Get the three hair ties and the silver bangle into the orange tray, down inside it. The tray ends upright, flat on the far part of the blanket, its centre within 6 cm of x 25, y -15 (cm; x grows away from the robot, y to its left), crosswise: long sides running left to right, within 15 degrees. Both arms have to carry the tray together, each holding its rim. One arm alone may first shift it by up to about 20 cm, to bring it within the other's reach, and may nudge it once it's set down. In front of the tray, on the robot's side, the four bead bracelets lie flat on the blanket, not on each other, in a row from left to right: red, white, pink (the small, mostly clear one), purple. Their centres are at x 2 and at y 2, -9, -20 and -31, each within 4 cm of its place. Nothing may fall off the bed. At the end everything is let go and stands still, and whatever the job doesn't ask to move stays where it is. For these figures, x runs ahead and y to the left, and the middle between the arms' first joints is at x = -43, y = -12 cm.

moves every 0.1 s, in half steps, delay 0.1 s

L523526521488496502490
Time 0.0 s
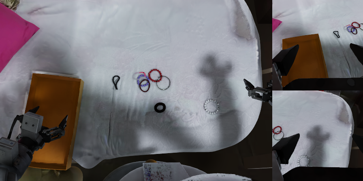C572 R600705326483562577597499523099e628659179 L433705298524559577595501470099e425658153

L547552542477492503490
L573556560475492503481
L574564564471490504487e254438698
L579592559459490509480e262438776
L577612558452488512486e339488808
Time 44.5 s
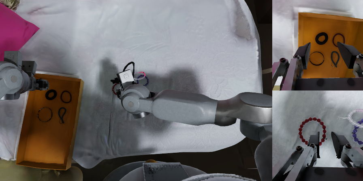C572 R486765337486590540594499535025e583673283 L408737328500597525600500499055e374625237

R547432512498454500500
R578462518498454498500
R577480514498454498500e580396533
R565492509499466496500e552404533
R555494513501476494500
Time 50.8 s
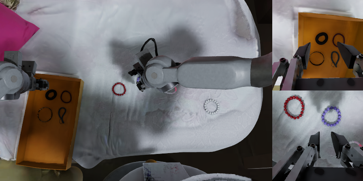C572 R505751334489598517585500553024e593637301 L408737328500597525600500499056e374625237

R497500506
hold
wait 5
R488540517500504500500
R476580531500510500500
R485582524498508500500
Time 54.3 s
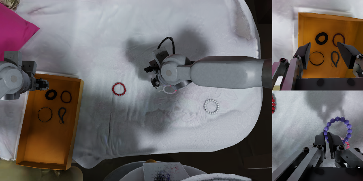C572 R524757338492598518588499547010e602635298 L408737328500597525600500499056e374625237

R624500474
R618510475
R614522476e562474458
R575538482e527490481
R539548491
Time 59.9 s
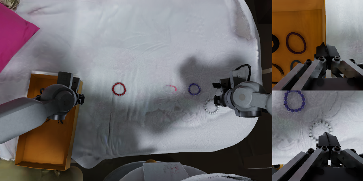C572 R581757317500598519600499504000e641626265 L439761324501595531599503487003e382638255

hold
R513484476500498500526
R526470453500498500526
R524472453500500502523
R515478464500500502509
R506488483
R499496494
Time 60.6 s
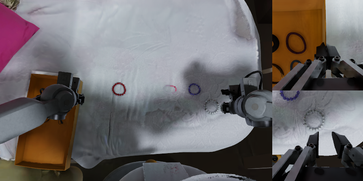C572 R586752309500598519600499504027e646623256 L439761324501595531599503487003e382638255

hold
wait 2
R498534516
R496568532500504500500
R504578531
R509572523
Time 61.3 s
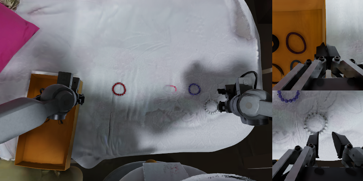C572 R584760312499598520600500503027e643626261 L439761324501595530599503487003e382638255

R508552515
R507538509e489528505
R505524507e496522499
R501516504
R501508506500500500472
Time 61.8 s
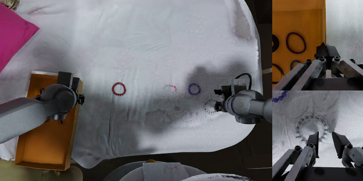C572 R585770315500598519600499503027e639633265 L439761324501595530599503487003e382638255

R499504504500500500472
R500500502500500500483
R500500502500500500491
R500500502500500500491
R500500502500500500491
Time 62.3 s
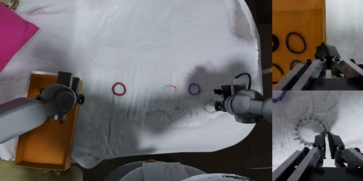C572 R585771315500598519600499503010e639633266 L439761324501595530599503487003e382638255

R498474502
R496448503
R476440511
R460448513
R469470508e500502498
R485490504e503506494
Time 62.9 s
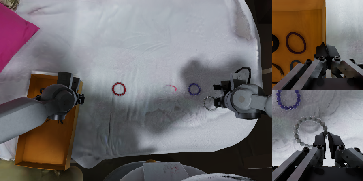C572 R581760317501598519600499503010e641630265 L439761324501595530599503487003e382638255

hold
hold
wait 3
R456498510
R412496523
R374494536
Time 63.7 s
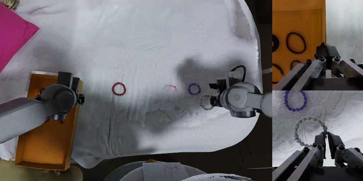C572 R575760318501598519600498502010e638632268 L439761324501595530599503487003e382638255

R374496540e431554564
R370496540e424560557 L513500490500508500498
R370498538 L529500478500518500498
R370496542 L541500467498524498498
R374496542 L545498464498528498498
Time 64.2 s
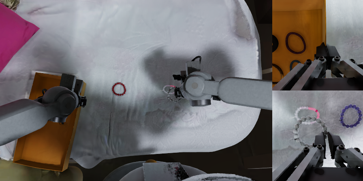C572 R542759327500598519600499503010e618645284 L443761321504595530598503479003e382638255

R378506541e401554535 L543498463500528500498
R384514539e398558523 L541500461500526502498
R422536522 L538504457498526502498
R462548515 L536504458498526500498e504490513
R493546507 L524504467498518500498e504488515
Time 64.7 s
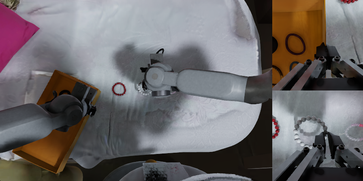C572 R515762335500598519600500503010e596655292 L455760314512595529589503455003e382638256

R498532502 L516504472498514502498
R502516502500502500518 L506504483498508502528
R502508500500500500518e499512492 L499502490498502502528
R500504500500500500515 L498498500500498500521
R500502498500502500505 L498498504502500500506
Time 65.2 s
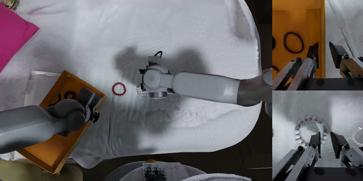C572 R514768335500598519600499503023e592659292 L458761309514595526585502448027e383636258

L497498506e501492506
L496498503e501492506
L497496506
L497496506
L498498504
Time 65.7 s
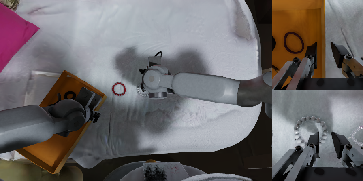C572 R514768335500598519600499502026e593659292 L458761309514595527585502448030e382635258

L498498504
L498498504
L498498504
L498498504
L498498504
L498498504
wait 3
R496460499500496500500 L500456500
R494420499502494500500 L498410500
R461402503512474504506 L486404486502476496500
R434410495519454507506 L468422464503452494500
R412432482519448507512e495488509 L448466437501446492507
R406448482520450505509e479498509 L439496428501448492507
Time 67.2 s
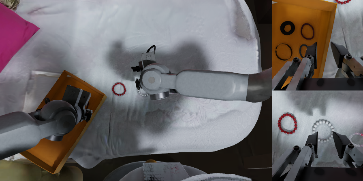C572 R506750335493596528597500524032e595652295 L450743305508595531595502470031e377627245

R392464480520450505514 L426512418499446494509
R391472482520450505510 L430512420499446494506
R394488480520450503509 L428514420499446494508
R395498482520452503505 L425514422499446494506
R403504483518454502500 L426516420499446494508
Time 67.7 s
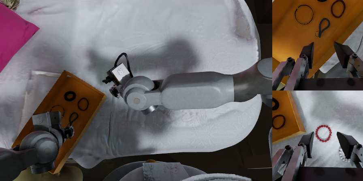C572 R477741331473588539576495565048e585650298 L431745287497594535598496521043e373620224

R412504491518458500500 L427516422501446494505
R438506496514470500500 L425518422499446494500
R458506497508480499500 L423520421499446494500
R483506504504490499500 L423522427501446496500
R498502504 L423522427501448496500e504468486
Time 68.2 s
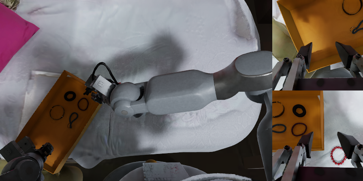C572 R458741328459583539555488583049e574648301 L411748268485594531574489567049e373611211

R506504503 L440516446500462498500e502474496
R504502502 L453512462498474500500
R504502502e495488505 L480506483500488498500
R504502502e495488505 L489504493
hold
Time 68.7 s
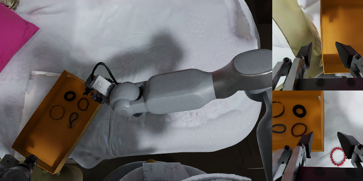C572 R458741329459583539554487583049e573647302 L401751258480594527554487583049e374607209

L498502498
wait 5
R482534512 L489540505
R465570524 L480576514
R468578528 L472580514498500504500
R478568533e465556473 L472568514
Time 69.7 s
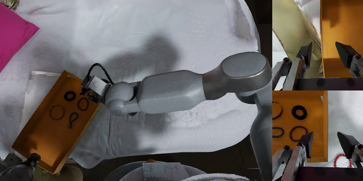C572 R453750331459582539553488584049e568650300 L399761261481594527554487583049e373613215

R484546530500502500500e488562466 L480548512
R492534515 L483532506
R495514509500504502460 L490516501500498502460
R498506502500502502460 L496504499500498502460
R500500502500500500462 L500500498500500500462
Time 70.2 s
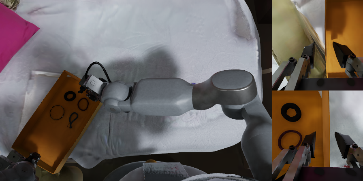C572 R449759336459582539554487583029e564662294 L396770263479594527554488583028e373621224

R500500502500500500480 L500500498500500500481
R500498500500500500494 L501502496498500500493
L501502496498500500493
L501502496500500500493
L501500496
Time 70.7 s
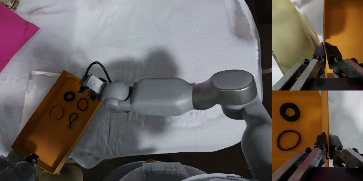C572 R449759336459582539554487583005e564662294 L396770263479594527554488583007e373620224

L501502496
L501502496
L501500496
L501500496
L501500496
L501500496
L501500496
L501500496
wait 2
R500472500 L500472498
R500442500 L500444498
R521418513500508502496 L505420525500506500493
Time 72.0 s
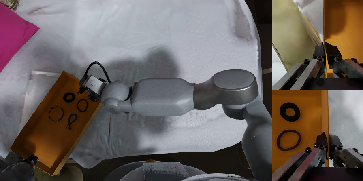C572 R449756335459583538554488583005e566661295 L396766262479594527554489583007e373618221

R544410518500516502496 L510410544500514500493
R570436533502520502496 L527436568500518502493
R589468544501520504496e571468509 L545466587500520502493
R604492550500522502496e574466508 L554484596500522500493
R602494552500522500496 L554490598500522500493
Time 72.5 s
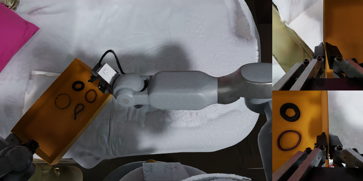C572 R466742340464583543566490575005e580656296 L402752276481594528566491575008e373613215

R600500549500522502496 L554494598500522502493
R598500551500522502496 L553494602500522502493
R599502547500524502496 L553494602500520500493
R597500547499524504496 L553494604500520502493
R595500545499522504496e552478489 L555494604500522502493e514556562
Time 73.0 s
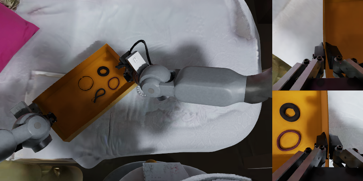C572 R491743351472583548579492560005e596653293 L416750300486595529580493560008e374625232

R593498544500522502496e548478488 L555494604500522502493e519558559
R591498542500522502496 L558496600500520500493
R591500542498524502496 L557496602500520500493
R589500544500524502496 L557494606500520502493
R589498546500522502496 L558492610500520502493
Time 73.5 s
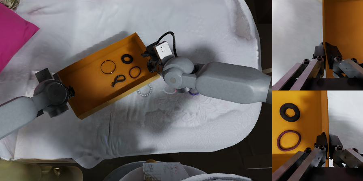C572 R515744361480584551590494544005e609650289 L432749326490595530590496543008e380637250

R589500542499522504496 L562492609500520502493e547544573
R587498544499524504496 L560492611500520502493e553546569
R583502541500524502496 L563496607500518500493
R581500541500522502496 L563496607500518500493
R583498543500524502496 L566492611500520502493
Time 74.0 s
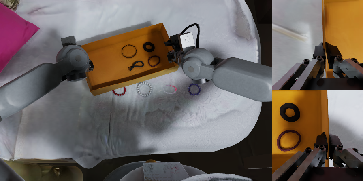C572 R538745370489584553597496525005e616648284 L449749352495595530597498524008e394647270

R583498543499524504496 L568492612500520502493
R581500541499522504496e514508484 L568494610500520500493
R579500541499522504496e512510485 L568494610500520500493
R571510540498522502496 L565504603498516502493
R569518541498520502496 L564514599498514502493
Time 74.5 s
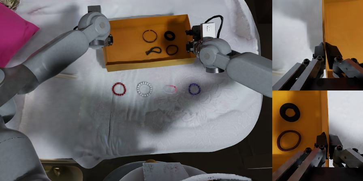C572 R558746379498585553600498506005e620649280 L468748379499596530600499504008e415649290

R548534532500512502496 L542534566500508502493
R527544526 L520544535e561494528
R508544513 L502544512e536490517
R505534509 L499532508
R503520506 L497520508
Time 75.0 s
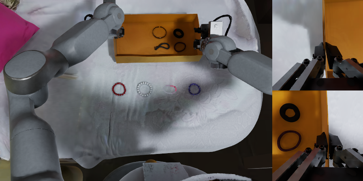C572 R567756384501585553600499499005e617652281 L476757390500596529600500499008e433648299

R506516503 L500518502
R504510502500500500538 L500510502500498500535
R503504504500500500538 L500504502500500500535e507480511
R504500502500500500530 L499498504500500498528e503478510
R504500502500500500512 L497492510502500500510
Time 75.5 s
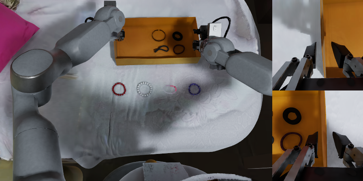C572 R567758385501585553600499499035e616653281 L476760389500596528600500499036e436648300

L501494508
L501496506
L501496506
L503496506
L503496506
L503496504
L503496504
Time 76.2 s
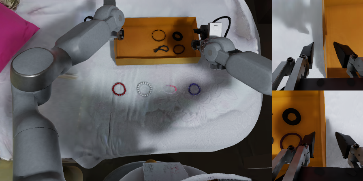C572 R567758385501585553600499499041e617653281 L476760390500596528600501499042e435646300

L503496504
L503496504
L503496504
L503496504
R500480486 L502472496
R500458472 L501448490
R493432459 L504420482
R486416450 L512408473
R486424456 L515418478e458444497
R484440466e530488474 L516434482e472448500
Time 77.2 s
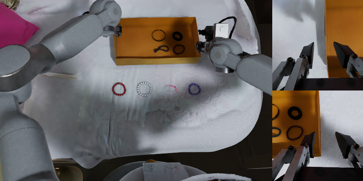C572 R569745376502585552600499498041e625648276 L475744386500596528600500501042e425640299

R488468482e514500484 L506466489
R491490495 L501492496
L501502496
hold
hold
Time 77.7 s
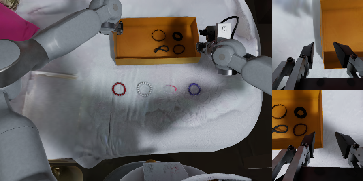C572 R567740373501585553600499499041e628646274 L476738384500596529600500499042e422634299

hold
hold
hold
hold
hold
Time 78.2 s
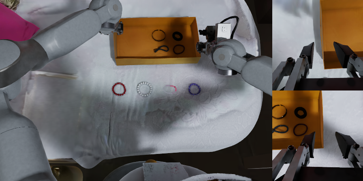C572 R567740373501585553600499499041e628646274 L476738384500596529600500499042e422634299

hold
hold
hold
hold
hold
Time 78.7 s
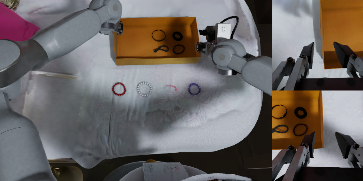C572 R567740373501585553600499499041e628646274 L476738384500596529600500499042e422634299

done
